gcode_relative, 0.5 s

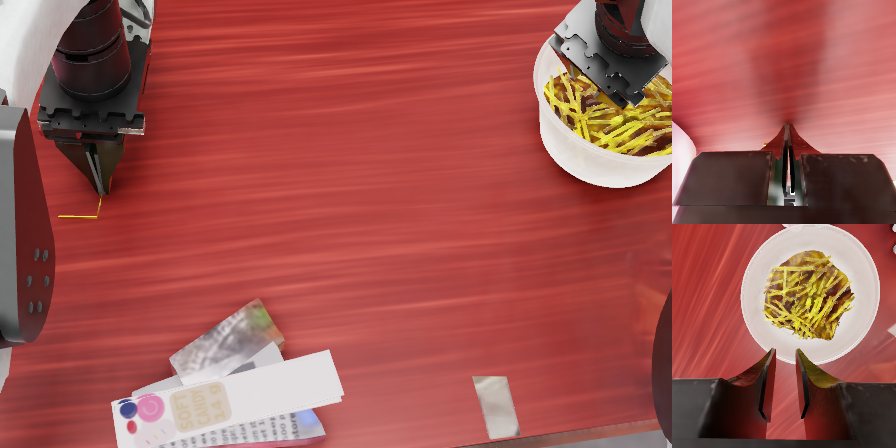R 508 -260 113, 51 -30 -80, -71 -68 -20, 21. L 476 138 14, 4 -1 -100, -8 -100 0, 0. Camera -1 2 690, 53 -7 -84, -3 -100 6

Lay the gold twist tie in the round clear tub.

T1 G91 G1 X-28.4 Y43.0 Z-9.2 A-3.6 B-1.9 C6.0 S22.4
T2 G91 G1 X-10.2 Y-14.7 Z4.4 A0.3 B0.1 C13.8 S0.0
